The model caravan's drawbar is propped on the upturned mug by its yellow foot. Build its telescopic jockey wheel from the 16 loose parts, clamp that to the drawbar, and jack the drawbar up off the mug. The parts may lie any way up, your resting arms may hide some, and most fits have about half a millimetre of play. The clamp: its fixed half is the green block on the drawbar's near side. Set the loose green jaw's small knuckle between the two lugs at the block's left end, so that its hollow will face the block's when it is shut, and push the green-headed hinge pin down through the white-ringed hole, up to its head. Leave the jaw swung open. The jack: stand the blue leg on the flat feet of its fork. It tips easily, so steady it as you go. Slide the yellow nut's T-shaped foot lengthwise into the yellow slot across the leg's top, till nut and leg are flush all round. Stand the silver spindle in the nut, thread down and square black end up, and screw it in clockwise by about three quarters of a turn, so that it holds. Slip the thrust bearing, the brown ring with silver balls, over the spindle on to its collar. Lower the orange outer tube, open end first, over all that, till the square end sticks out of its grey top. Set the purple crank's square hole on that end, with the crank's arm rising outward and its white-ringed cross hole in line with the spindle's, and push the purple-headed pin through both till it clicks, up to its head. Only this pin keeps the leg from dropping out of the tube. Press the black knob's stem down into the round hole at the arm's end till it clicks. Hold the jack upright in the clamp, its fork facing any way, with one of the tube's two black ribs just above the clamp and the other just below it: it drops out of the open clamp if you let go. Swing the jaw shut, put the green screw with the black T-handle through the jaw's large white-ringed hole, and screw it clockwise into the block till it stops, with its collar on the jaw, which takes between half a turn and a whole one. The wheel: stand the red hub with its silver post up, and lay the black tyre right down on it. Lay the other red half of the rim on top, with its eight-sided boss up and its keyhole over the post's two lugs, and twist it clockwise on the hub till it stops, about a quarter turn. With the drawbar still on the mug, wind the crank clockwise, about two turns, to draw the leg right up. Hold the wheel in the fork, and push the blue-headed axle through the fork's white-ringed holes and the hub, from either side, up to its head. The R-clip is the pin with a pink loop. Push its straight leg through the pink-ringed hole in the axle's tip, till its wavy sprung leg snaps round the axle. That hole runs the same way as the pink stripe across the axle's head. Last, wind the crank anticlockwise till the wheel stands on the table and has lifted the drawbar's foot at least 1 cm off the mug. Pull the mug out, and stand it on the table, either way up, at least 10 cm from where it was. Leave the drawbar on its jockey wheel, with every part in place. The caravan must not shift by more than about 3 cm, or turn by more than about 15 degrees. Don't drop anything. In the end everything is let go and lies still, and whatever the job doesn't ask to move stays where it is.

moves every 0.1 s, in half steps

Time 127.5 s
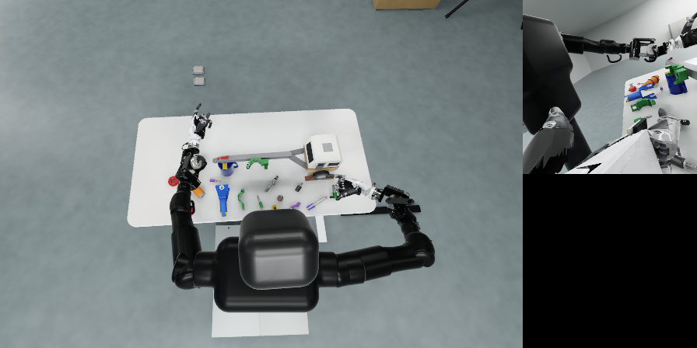C570 R575748327402493483481537591096e623702263 L440738418546437563455545577101e429728303

L485514479500504512484
L470530457499506523484
L459534457499502523494
L462532455499504521490
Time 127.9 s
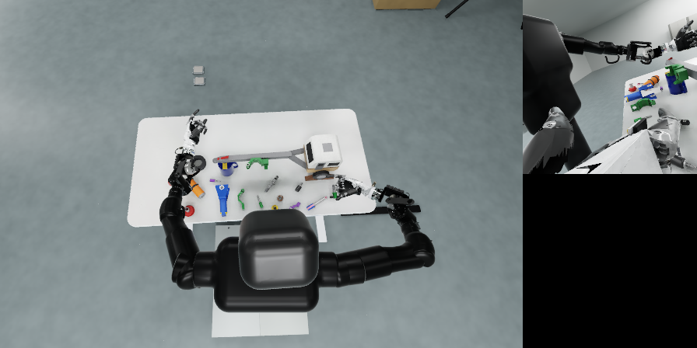C570 R575748327402493483481537591096e623702263 L436742411556444561453539579084e419729298

L465534447498506525489
L462532452498504522495
L464528449498504522490
L468526442498506525490
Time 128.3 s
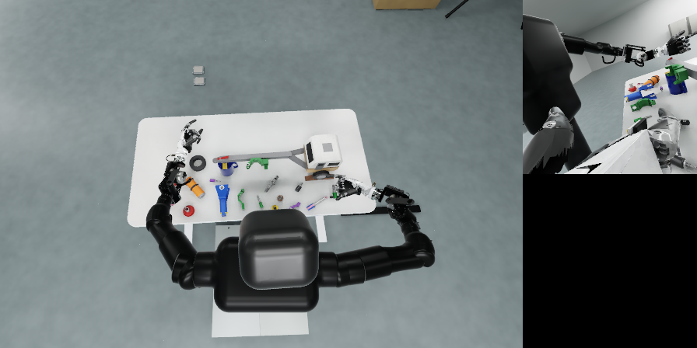C570 R575748327402493483481537591096e623702263 L431747401567454559451532581068e409727291

L465526447498502522500
L466524445497502524490
L470526438496504526490
L467522444498504522500
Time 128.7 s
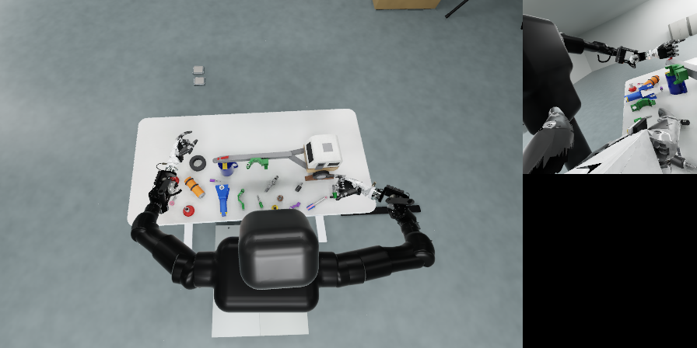C570 R575748327402493483481537591096e623702263 L425751390575467557448524582055e400723282

L470522443498504522492e466486452
L472522437496504526492e465482447
L470522443495502523500
L471522441495502523500
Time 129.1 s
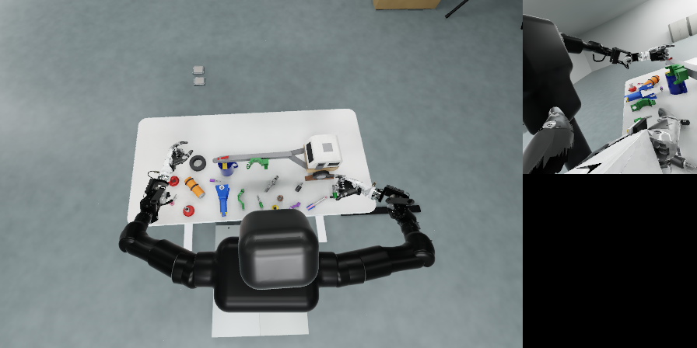C570 R575748327402493483481537591096e623702263 L421755378581481555447517583047e394719274

L474518441497504524500
L476516444496504521500
L484510466497500512500
L487508473498500511500e491494473
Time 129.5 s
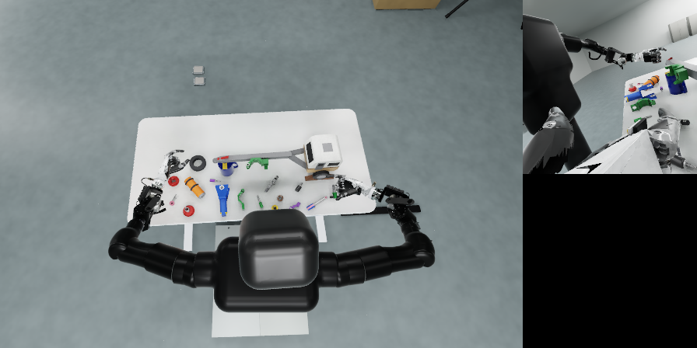C570 R575748327402493483481537591096e623702263 L417757370584492554447512584047e390714268

L489508472498502511500e492496471
L486514470496500510500
L490512475496500510500
L493506481497502508500
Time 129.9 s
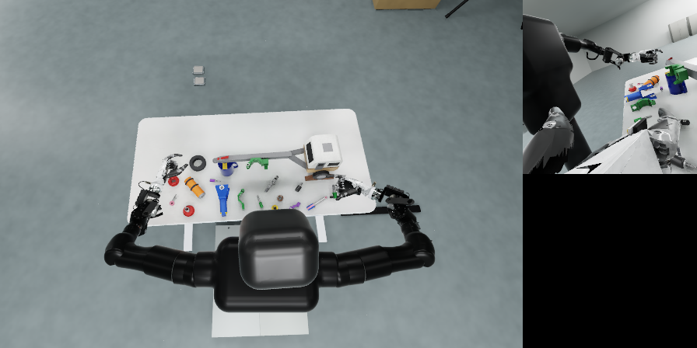C570 R575748327402493483481537591096e623702263 L416759365584499553447509584047e389712264

L494506484498502506500
L494506484498502506500
L494506484498500506500
L494504484498500506500e496500481
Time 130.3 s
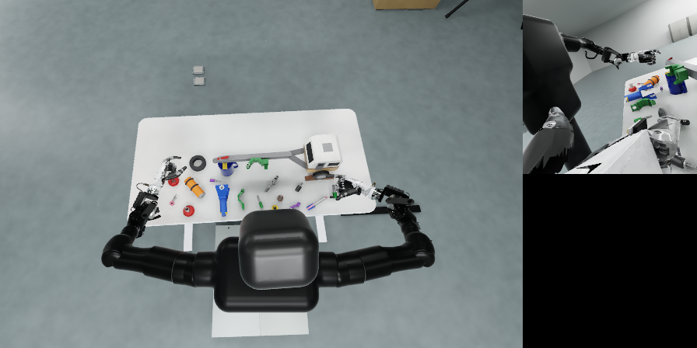C570 R575748327402493483481537591096e623702263 L415759362585502553447507585047e388710263

L496504488e497506482
L495508492
L500508496
hold
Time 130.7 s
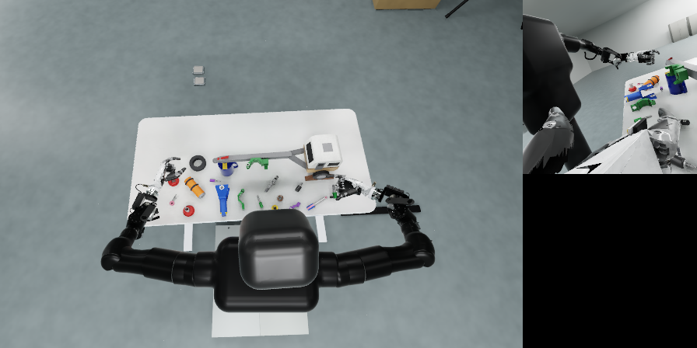C570 R575748327402493483481537591096e623702264 L414759361585504553447507585047e388711261

hold
R472506506508492491495
R448514512517482480495
R435512513521476478493
R436512511523476479495
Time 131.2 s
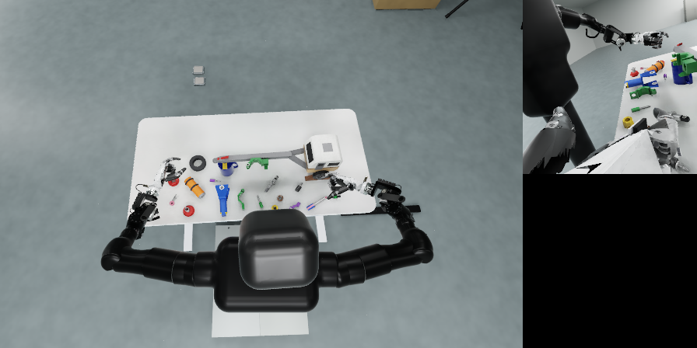C570 R567751328404507473477532592090e622702266 L414760361585504553447508585047e388711261

R437512510523478482493
R439514506525478483495
R440516505525476483493
R443514504524476485495e489526521
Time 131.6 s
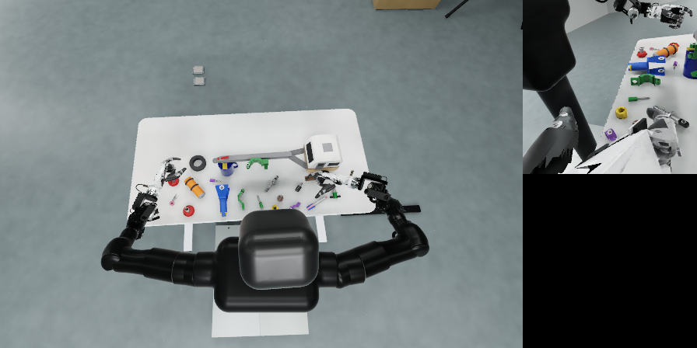C570 R556756329412526461466520592080e620704271 L414760361585504553447508585047e388711261

R443514504524476485493e489526521
R444522495522478483495
R444518498525478483493
R444516498527476484500
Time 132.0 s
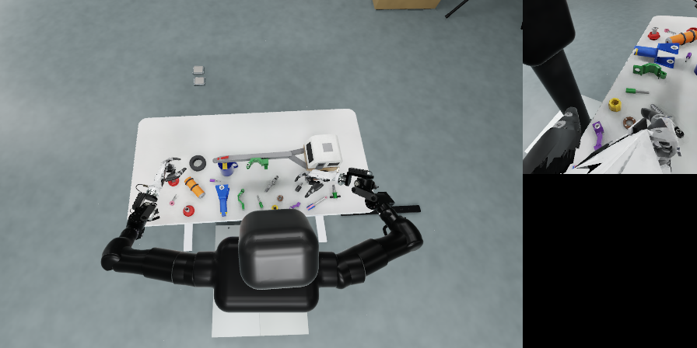C570 R545761330425547454451508587069e618708276 L414760361585504553447508585047e388711261

R446516496526476486493
R448516495526478486495
R448516495526478486493
R449516494526476486500
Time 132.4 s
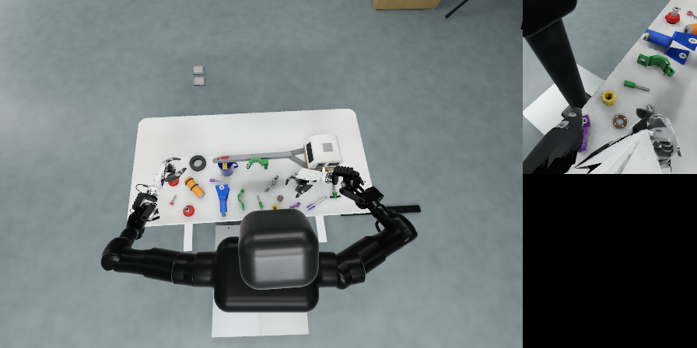C570 R536765329439564453439499579059e615710281 L414760361585504553447508585047e388711261

R450516492526476486494
R452516493527478487500
R453516492526478488493
R454516490526476488495
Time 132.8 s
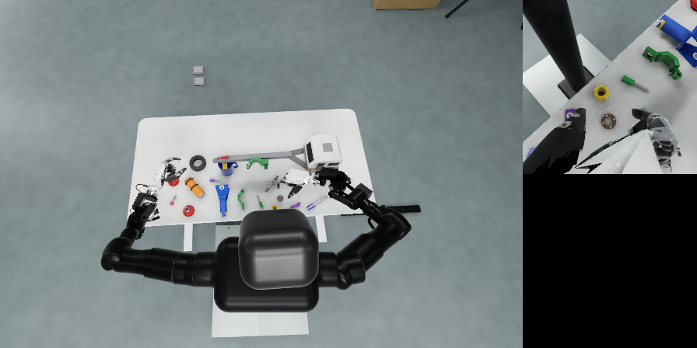C570 R528770328454579459426493567050e612712285 L414760361585504553447508585047e388711261

R454516490526476488493
R457514489528476489495
R460514489528476489493
R462516490528476489495
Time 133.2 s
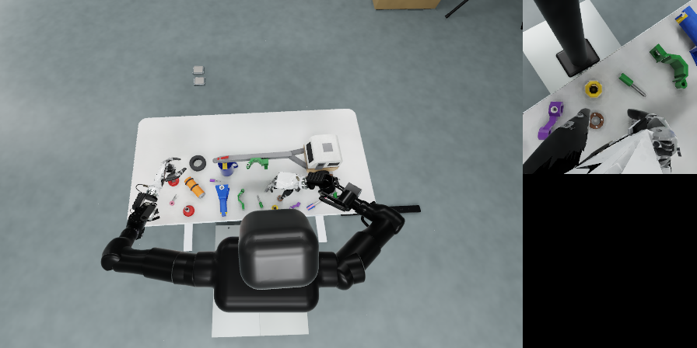C570 R521774327469590469415488552040e608714290 L414760361585504553447508585047e388711261

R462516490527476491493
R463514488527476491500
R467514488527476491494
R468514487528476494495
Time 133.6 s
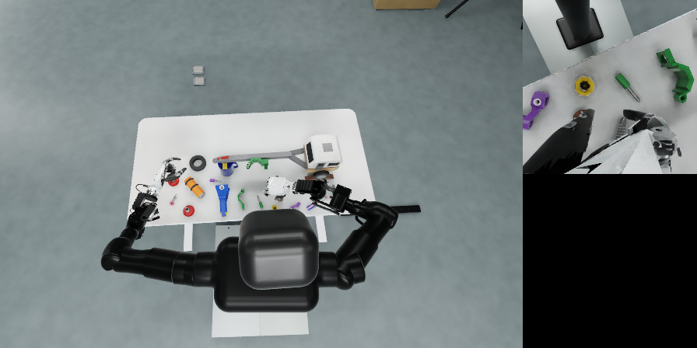C570 R515778326480597484407486534031e604715293 L414760361585504553447508585047e388711261

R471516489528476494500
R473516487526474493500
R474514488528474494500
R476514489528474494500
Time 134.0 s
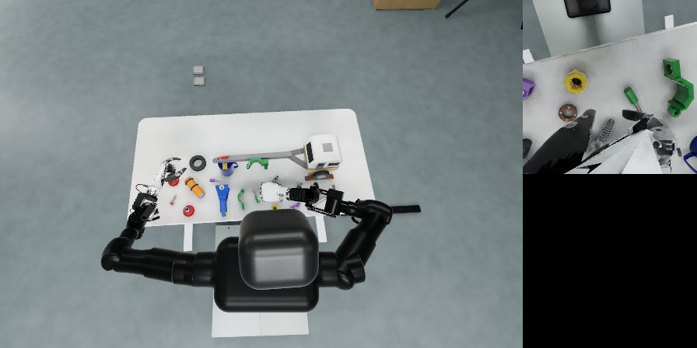C570 R512782325486599499402487517030e601716296 L414760361585504553447508585047e388711261

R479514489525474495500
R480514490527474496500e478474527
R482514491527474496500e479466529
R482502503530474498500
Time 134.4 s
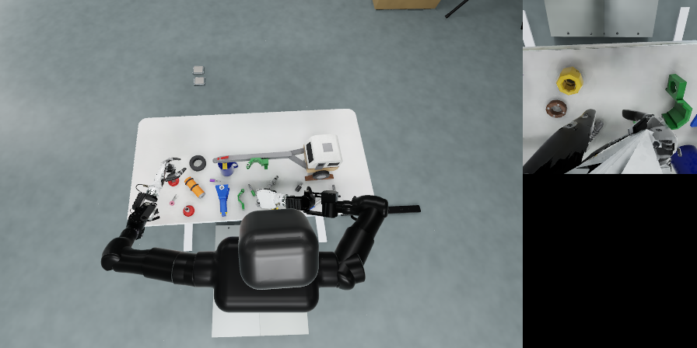C570 R509786323490598515401490496030e598713300 L414760361585504553447508585047e388711261

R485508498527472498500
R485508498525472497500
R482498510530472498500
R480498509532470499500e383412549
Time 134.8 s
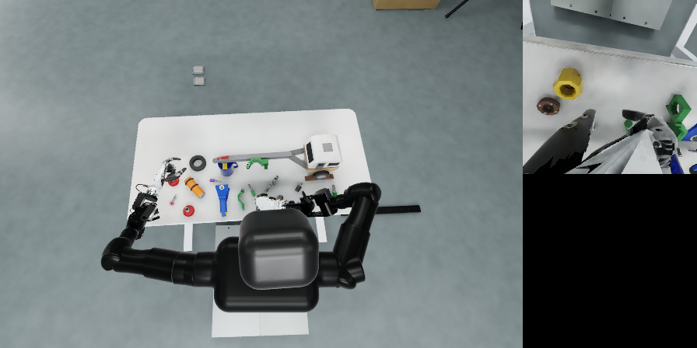C570 R509791321488594531403496475030e586700309 L414760361585504553447508585047e388711261

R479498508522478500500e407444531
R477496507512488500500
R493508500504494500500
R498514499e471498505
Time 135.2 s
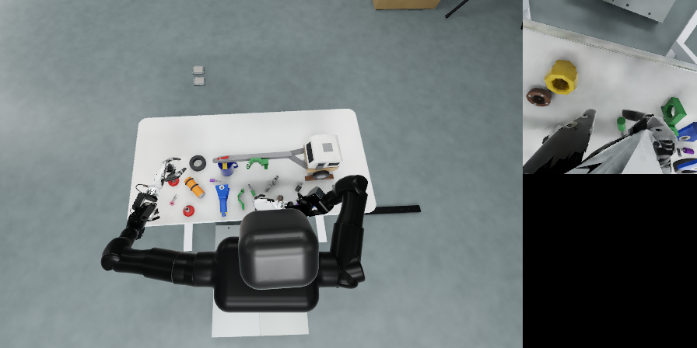C570 R506791322486592537406499467030e575694312 L414760361585504553447508585047e388711261

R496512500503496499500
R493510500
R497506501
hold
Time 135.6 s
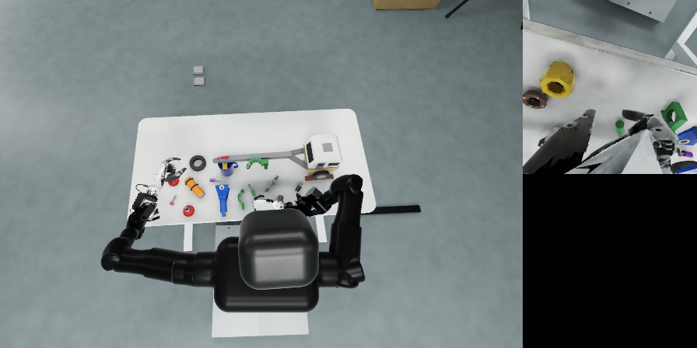C570 R506793322485591538406499465030e572694313 L414760361585504553447508585047e388711261

hold
hold
R493498496491510504500
R488496492480522506500
R489496488472524506500
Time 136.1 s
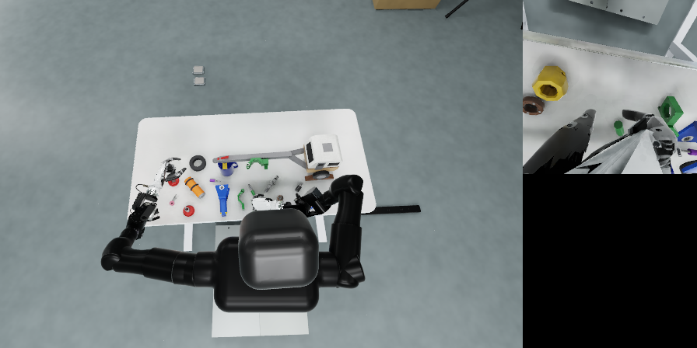C570 R504793321486594531403494475030e572695313 L414760361585504553447508585047e388711261

R490496489472524506500
R489494491474526507500
R489496491474526507500
R490496489471526508500
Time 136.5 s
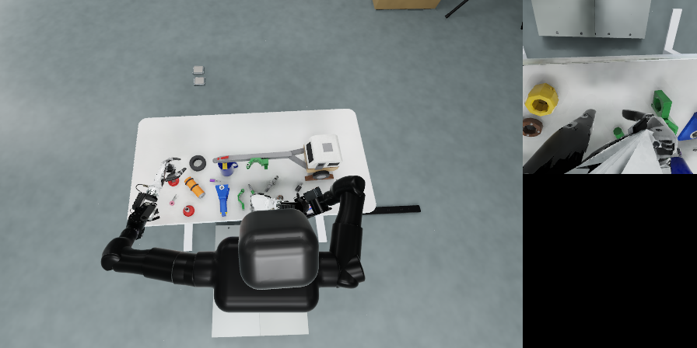C570 R502792319486598517401487493029e574696313 L414760361585504553447508585047e388711261

R489496491471524508500
R490494494472524506500
R492494495474526507500
R492496495474526507500
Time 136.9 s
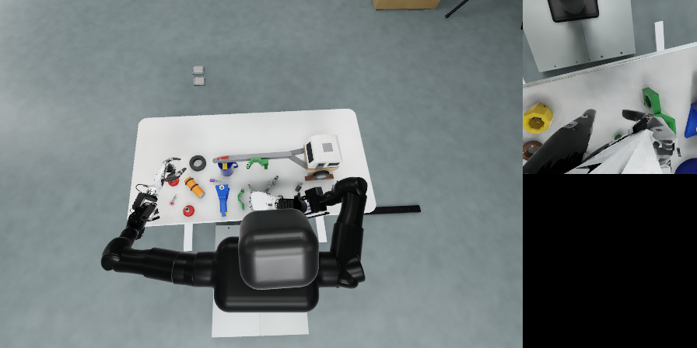C570 R499791317481598498403482518029e576698312 L414760361585504553447508585047e388711261

R491496492472524506500
R491494492472524506500
R493496496472524506500
R493496496471524508500
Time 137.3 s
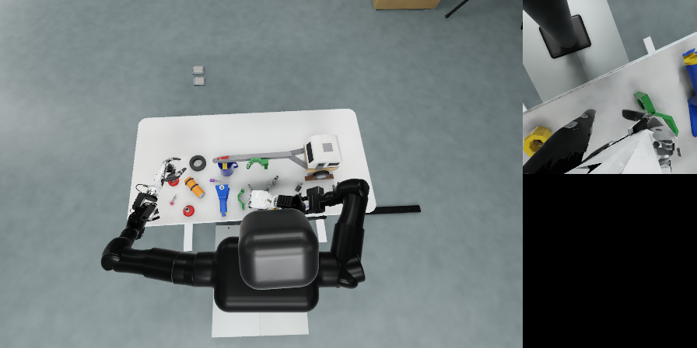C570 R497790315475595483408482536029e578700311 L414760361585504553447508585047e388711261

R492496497471526508500
R495496497472526506500
R495496497472524506500
R493496496471524508500
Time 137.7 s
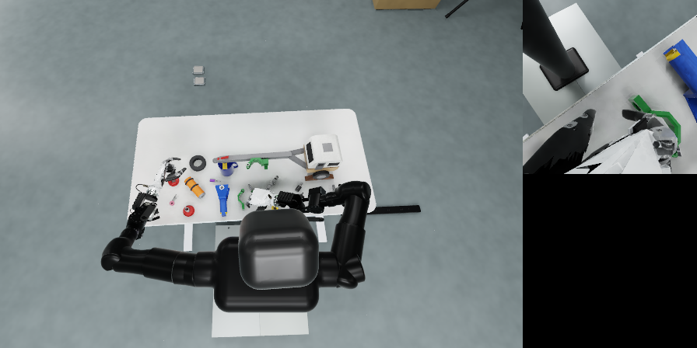C570 R494788313464588468419488557029e581704310 L414760361585504553447508585047e388711261

R492496497471524508500
R495496497472524506500
R494496498472524506500
R494496498471524508500
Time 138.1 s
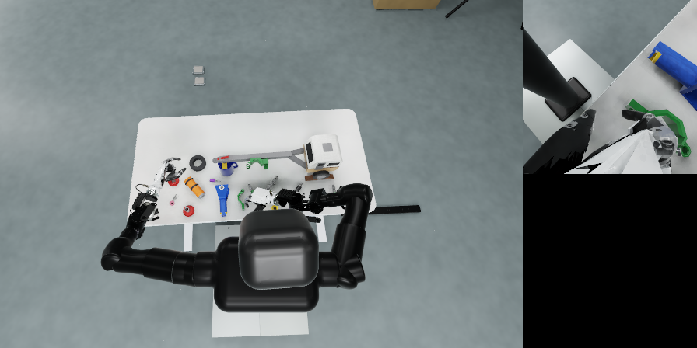C570 R492786312453578458431497572029e583707309 L414760361585504553447508585047e388711261

R494496498471522508500e518526487
R497496498471522508500
R497498498471524508500
R496498500471524508500
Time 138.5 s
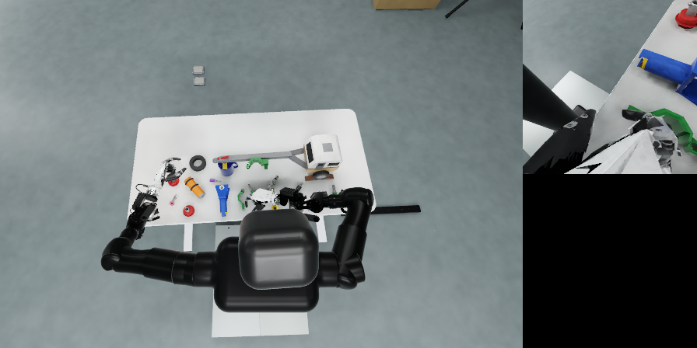C570 R490785312443567452442508581029e586711307 L414760361585504553447508585047e388711261

R496498500470524507500
R497498501470524507500
R496496500471524508500
R497496501471522508500
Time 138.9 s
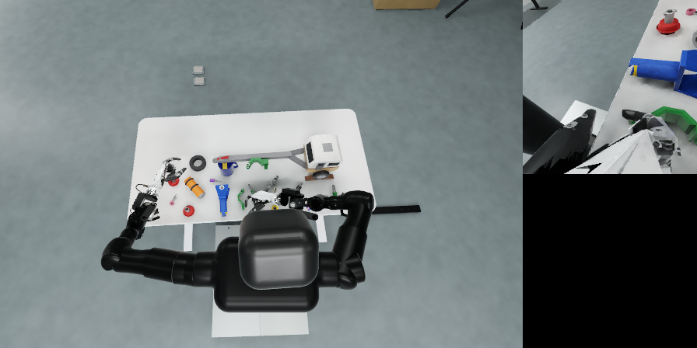C570 R488783312429550450457525587029e588716305 L414760361585504553447508585047e388711261

R497496501471522508500
R496496502471524508500
R497498501470524507500
R497498501470522507500
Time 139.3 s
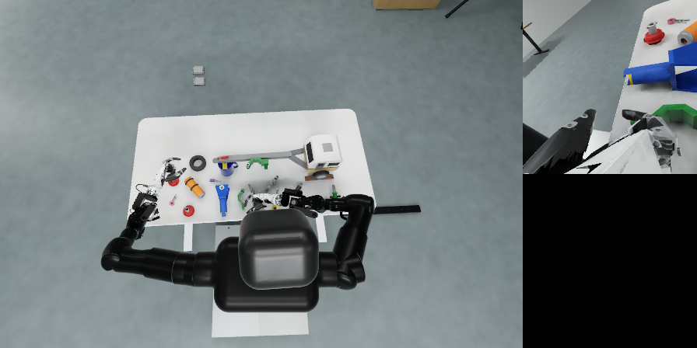C570 R486781312419536454469542586029e590719302 L414760361585504553447508585047e388711261

R496496502471522508500
R496496502471522508500
R498498503471524508500
R500498504471524508500
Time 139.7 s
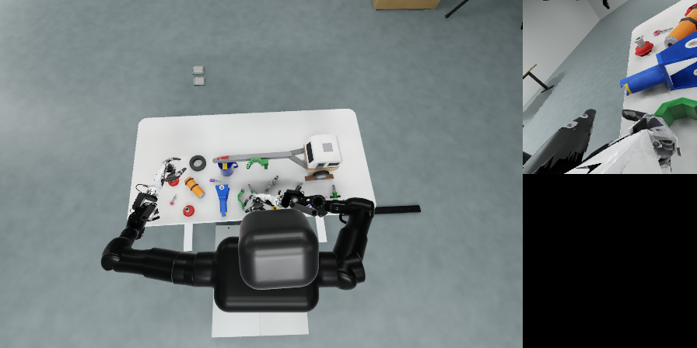C570 R485780313410521462480557579029e591723300 L414760361585504553447508585047e388711261

R499498502469522508500
R499498502469522508500
R498498503471522508500
R499500502483512504500
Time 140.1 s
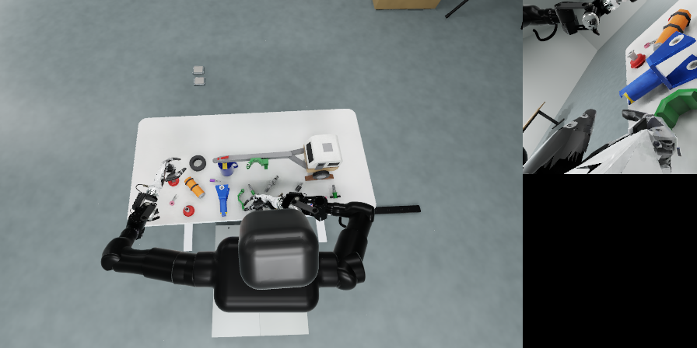C570 R484778314404510473488572569029e592727297 L414760361585504553447508585047e388711261

R501502498494504501500
hold
hold
hold
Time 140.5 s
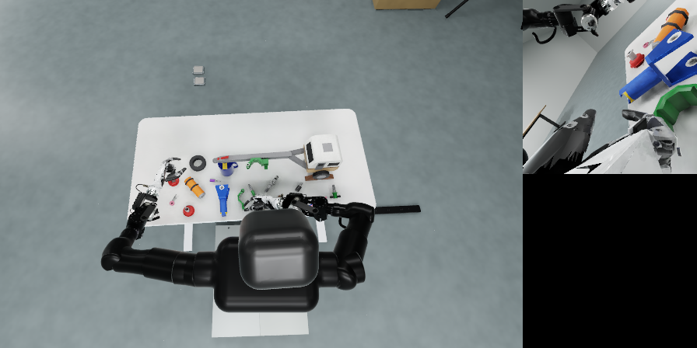C570 R484779313404509473488573568029e592728296 L414760361585504553447508585047e388711261

hold
R498496503488508504500
R497496505474518507500
R501502503470522507500
R501502503470522509500
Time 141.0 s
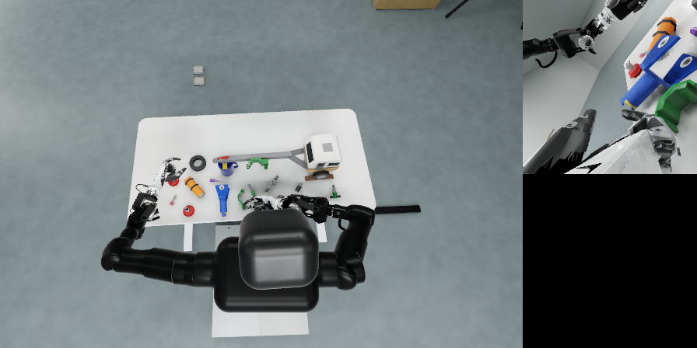C570 R484777315401500485492583556029e593730294 L414760361585504553447508585047e388711261

R501500503470520509500
R501502503469520508500
R502504504469520508500
R502504504469520508500
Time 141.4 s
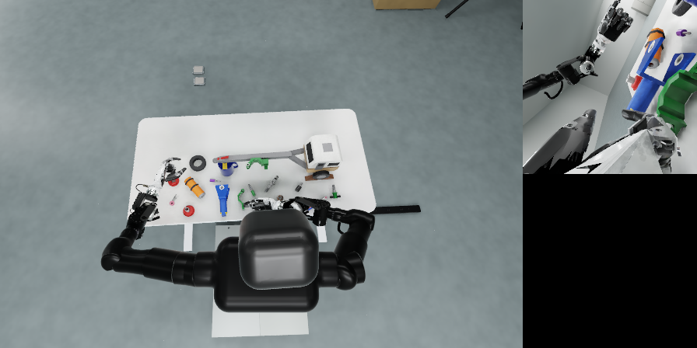C570 R484776317400491501493592537029e594734290 L414760361585504553447508585047e388711261

R502504504470522507500
R502504504471522508500
R502502501470520509500
R502502504467520510500
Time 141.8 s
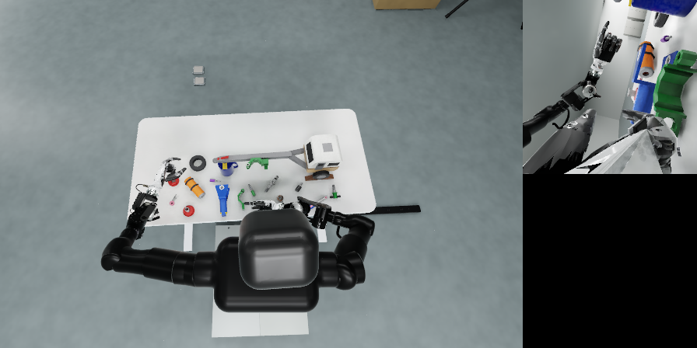C570 R485776319403488520491598518029e594738286 L414760361585504553447508585047e388711261

R501502503467520510500
R501504503470520509500
R502506504470520509500
R502504504470520509500
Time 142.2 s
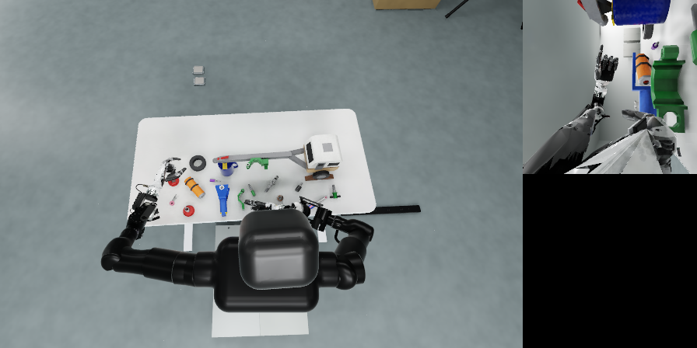C570 R486776321408487537485599497029e594741282 L414760361585504553447508585047e388711261

R501504506470520509500
R501504506469518511500
R501504506469518511500
R504506505467520510500
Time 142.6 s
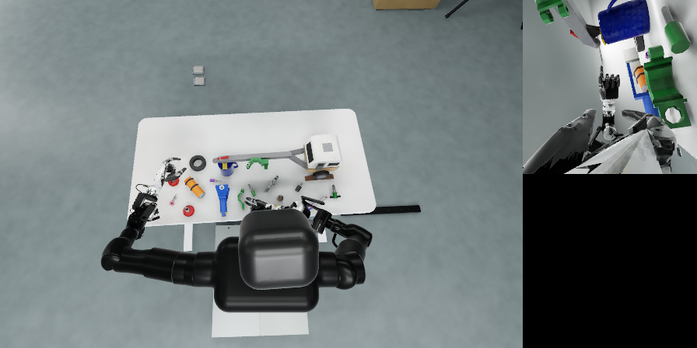C570 R487777324415490552476595479029e593745277 L414760361585504553447508585047e388711261

R504506505467520510500e498506492
R503506507469520511500e499504494
R506504513473520509500
R507506512470520509500
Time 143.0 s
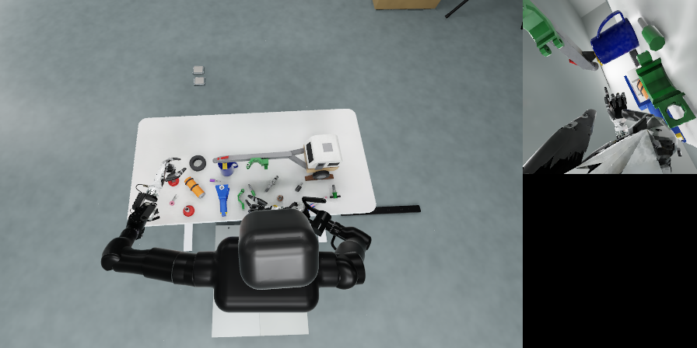C570 R488778327425497566464586463029e592746275 L414760361585504553447508585047e388711261

R503508507469518511500
R503508507469518511500e498502499
R505510508469520511500e501498506
R508506517473520509500
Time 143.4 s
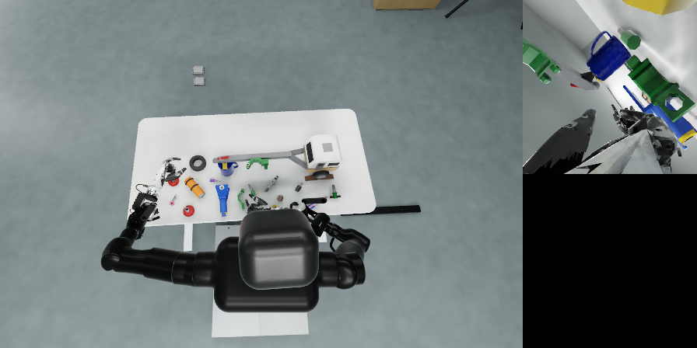C570 R489779329435508575451572450029e591748273 L414760361585504553447508585047e388711261

R509508515472520511500
R505510508469518511500
R505514508469518511500e502496508
R504512509470518514500e505490515
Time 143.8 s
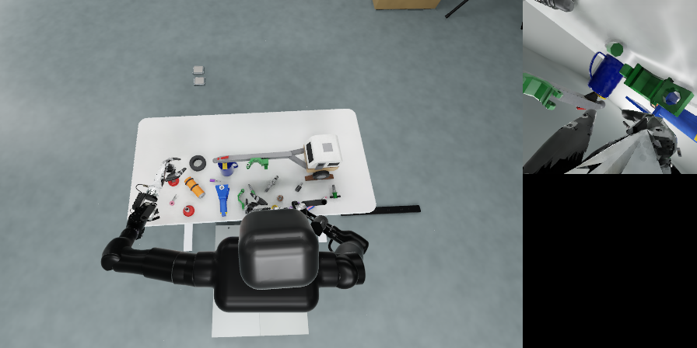C570 R490781330443519580440556443029e590749272 L414760361585504553447508585047e388711261

R512510522473520509500
R510512518472520511500
R506512509470518514500e500498504
R506514509468518513500e502494511
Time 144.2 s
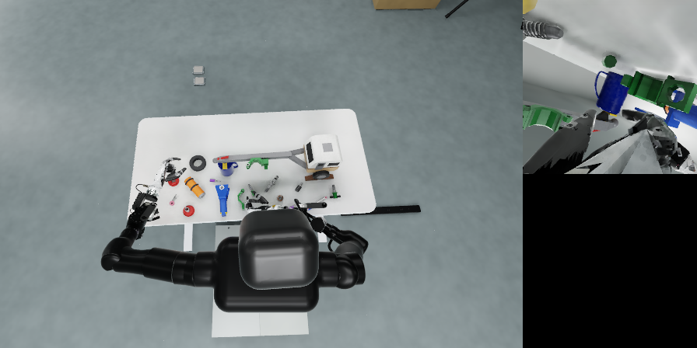C570 R492784333453534581426535442029e589749272 L414760361585504553447508585047e388711261

R511512519473518509500
R511514516474520512500
R505514510474518512500
R505514508476514511500e500496507
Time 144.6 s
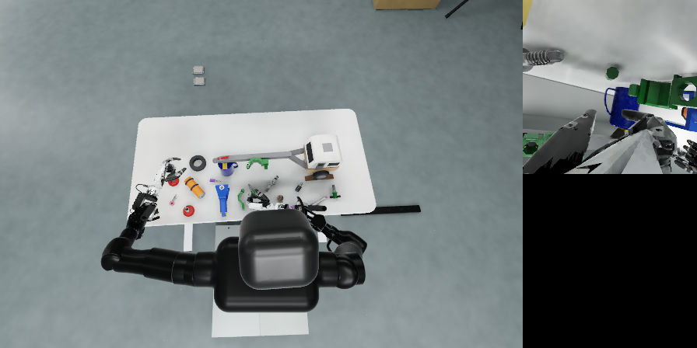C570 R494787336460546579417517447029e589750271 L414760361585504553447508585047e388711261

R503510507482512510500e503492514
R508508514484512506500
R507510512481512507500
R504510509480512509500
